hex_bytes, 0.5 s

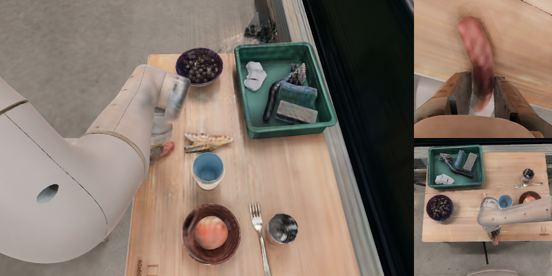R -171 731 308, -25 96 -10, 38 0 -92, 31. Camera 754, 0 89 45, 100 0 0

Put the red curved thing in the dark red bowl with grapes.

7BD7FF710800800800FFF
